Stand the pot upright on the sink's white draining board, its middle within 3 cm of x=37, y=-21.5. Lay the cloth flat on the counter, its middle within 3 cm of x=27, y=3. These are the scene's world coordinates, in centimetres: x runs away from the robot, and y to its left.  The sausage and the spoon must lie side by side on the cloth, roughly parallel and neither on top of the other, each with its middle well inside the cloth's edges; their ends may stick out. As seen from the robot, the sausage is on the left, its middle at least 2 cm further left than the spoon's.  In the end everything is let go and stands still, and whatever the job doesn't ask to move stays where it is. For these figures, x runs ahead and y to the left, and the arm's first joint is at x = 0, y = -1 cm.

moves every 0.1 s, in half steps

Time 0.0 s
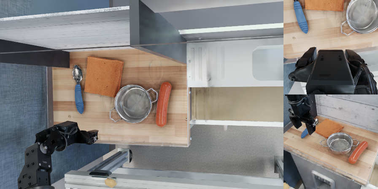C608 R421656217504600506401504512056

R520506502499512502480
R538510506501526503480
R551514508499536502489
R553516512498542503500
R554516515500544504500
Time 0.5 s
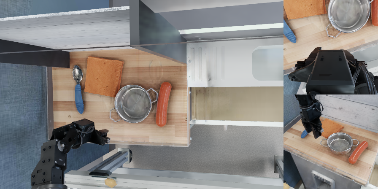C608 R430659218505600504406503534037

R555520513497544505500
R554520510497542505500
R555520509497542505500
R555520509495544504500
R554520510496546502500
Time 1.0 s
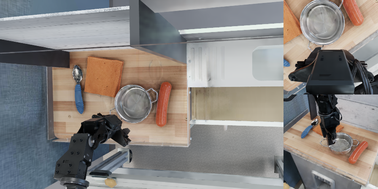C608 R442663220503600502424501564037

R548524509498542503500
R541522510498534503500
R533518507496528502500
R522518506498524503500
R514520504499518502500
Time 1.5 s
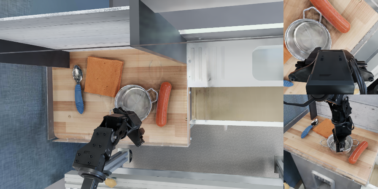C608 R449667221501600499441501581037

R511518502499514502500
R508516502499514502500
R509516501499514502500
R502506501499508502500
R499496502
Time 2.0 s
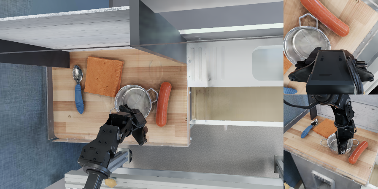C608 R451670222501600500448501586037

R499496502
hold
hold
hold
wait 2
R499512502
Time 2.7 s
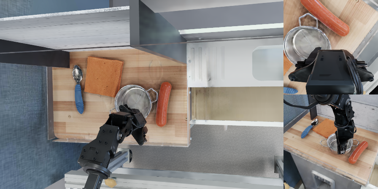C608 R451670222500600500449500586037

R500526500
R500538500
R500546496
R500538496
R500528493
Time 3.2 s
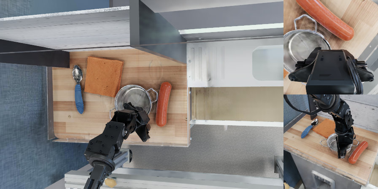C608 R450677223500600500449500586037

R500516496498500499463
R499508497497500501463
R501504498497500501478
R501504498498500499494
R499504497498498499494
R500504496498498499494
R501486498
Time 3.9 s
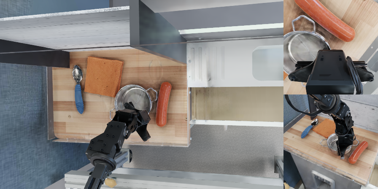C608 R451677223500600501450499587006

R501468498
R502446501
R502434501
R502436508505500499495
R503450506
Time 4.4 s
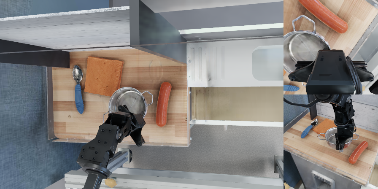C608 R450668221499600497451502587006

R502478504
R502496504
R502500504
hold
R503498502
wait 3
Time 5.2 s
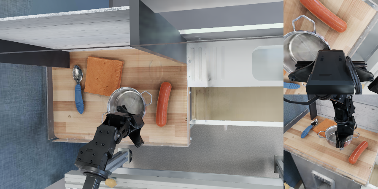C608 R450666222499600497451502587006

hold
hold
R516488500
R531478502500502500495
R556482507503508499495
R573492510503510499495
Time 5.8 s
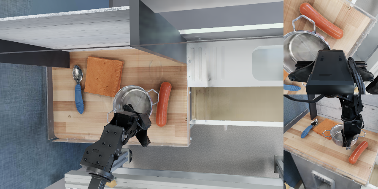C608 R457663223499600499452501588006

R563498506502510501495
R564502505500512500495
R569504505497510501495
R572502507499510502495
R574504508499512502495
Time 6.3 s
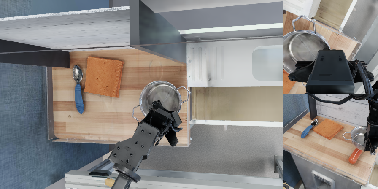C608 R473662225500600501459500591006

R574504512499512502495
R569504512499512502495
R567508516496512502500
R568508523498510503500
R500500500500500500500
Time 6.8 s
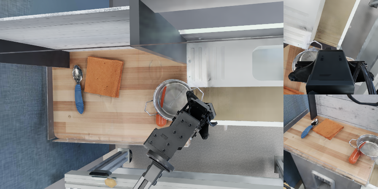C608 R489662230501600500466500594000

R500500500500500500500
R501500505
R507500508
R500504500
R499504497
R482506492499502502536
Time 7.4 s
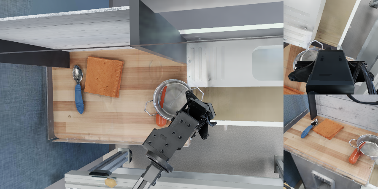C608 R488661230501600501465499594004

R463506488499504502536
R452508484498506503526
R451506485499504502507
R457504487
R465504489501500503500
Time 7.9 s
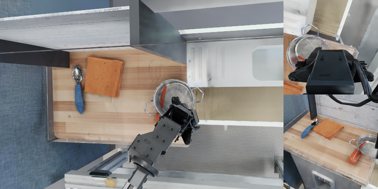C608 R479663226499600498470501595035

R476502493
R481506493499502502500
R481508493
R481508493
R481506496502502501500
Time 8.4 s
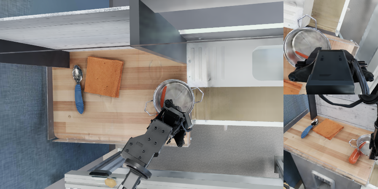C608 R475664225499600498471502596035

R484506495
R492504498
R500502500
hold
hold
R497504501
R497502501
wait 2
R498516499
R498528499
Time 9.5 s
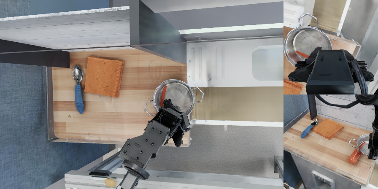C608 R475665225500600500472500596035

R498540496
R498546496
R496542495
R496532495
R495518497496502502464
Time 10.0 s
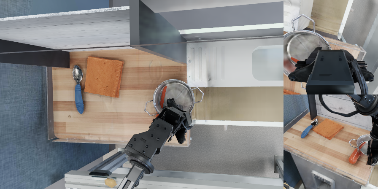C608 R475672225501600500472500596029

R495510497498502503464
R496508495498500503478
R496506495496500502494
R496508495496500502494
R497508494496500502494
R498486496
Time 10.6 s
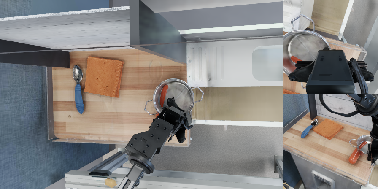C608 R475672226501600501472499596007

R498462499
R498454499
R498454499
R501472503
R501494503
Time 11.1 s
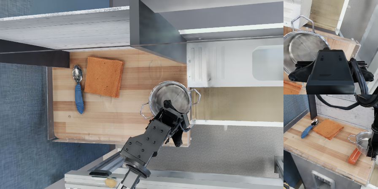C608 R474666224498600497472502596006

hold
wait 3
R515494502
R530488504
R554488515503496499495
R572492516
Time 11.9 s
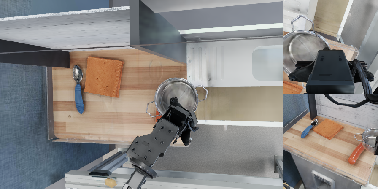C608 R481663227500600500469500595006

R559498511
R556502519499500502495
R558502531499496502495
R556504535500498500495
R540514544498498499495
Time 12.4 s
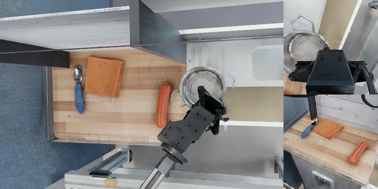C608 R494663234500600500467500595006

R526520559500496500495
R516524560
R508532542497496501495
R499538525
R497536517499496502495
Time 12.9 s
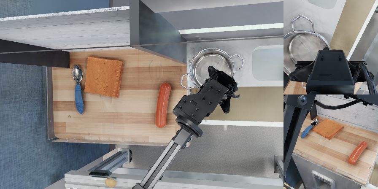C608 R497670243498600498465501594006

R498522511
R500516504
R501516503
R500518500
R499520497
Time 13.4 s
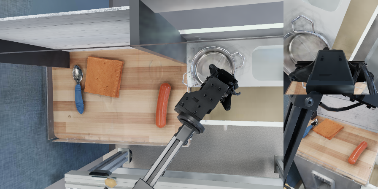C608 R498672244500600500465500594006

R498518499
R499510495497498501523
R499502495496500502523
R500504496496500502516
hold
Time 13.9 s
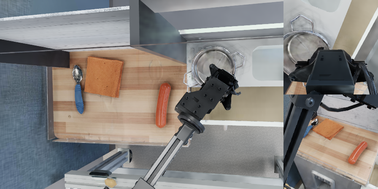C608 R498673244500600500465500594027

R500506500
R498504499
R498504499
R498504499
R500504500
R500504500
R498504499
R498504499
R500504500
R500504500
R498504499
R498504499
R500504500
R500504500
R498504499
R498504499
R500504500
R500504500
R498504499
R498504499
R500504500
R500504500
R500504500
R498482499
R498458499
R482444492502490501518
R462438485504482498518
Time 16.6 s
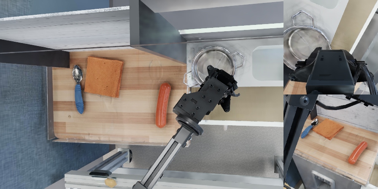C608 R497667242499600499462501592039

R445450480504478498510
R426474480503474499500
R425488482500474500500
R425490487500472500500
R424492496503472499500
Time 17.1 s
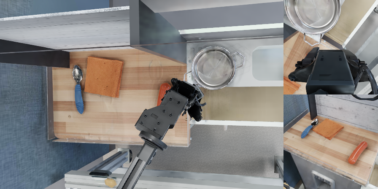C608 R480662237498600497443502582045

R423494497503474499500
R421496501503472499500
R419496504503470499500
R421496505500472500500
R422496511500472500500
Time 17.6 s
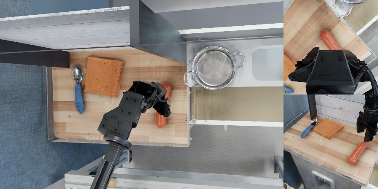C608 R462662238499600497427501568045

R420496514502472501500
R421498512502472501500
R422498515501472498500
R423498518501472498500
R421500521500472500500
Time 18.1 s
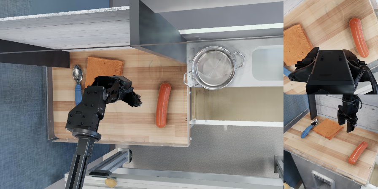C608 R445661241499600498414500550045

R420500523502472501500
R422508520502472501500
R423512518500472500500
R433524517500474500500
R444534514500476500500
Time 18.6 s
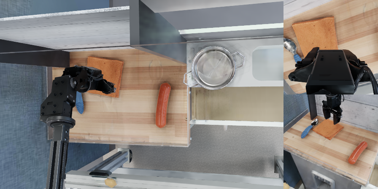C608 R428664245499600499405500531045

R456536509498480499500
R465528508498484499500
R479526504500488500500
R488526500500490500500
R494524499500494500500
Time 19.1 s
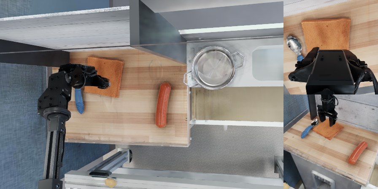C608 R423670247500600499402500520045

R497522498500494500500
R497520498
R496516495
R499506497
R504496500
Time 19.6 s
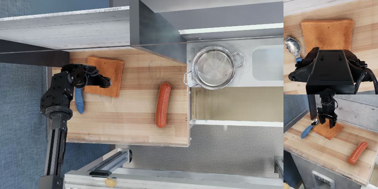C608 R423672247500600500402500518045

R504496500
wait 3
R500514500
R498530499
R499540497
R500548496
